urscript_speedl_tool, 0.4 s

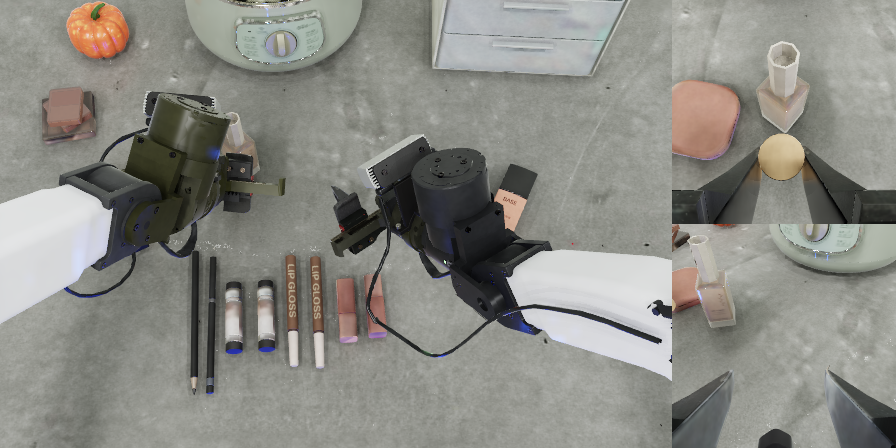R 25 617 391, -52 49 70, 81 2 59, 56. L -130 617 401, 9 76 65, 99 -1 -12, 24. Camera 703, 0 88 48, 100 0 0

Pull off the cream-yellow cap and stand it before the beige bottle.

speedl(in_tool([-0.009, 0.032, -0.043, -0.03, -0.04, 0.02]), a=5) # right
rq_move(91) # right
speedl(in_tool([-0.033, -0.001, 0.061, 0.00, 0.00, 0.00]), a=5) # left
rq_move(255) # left
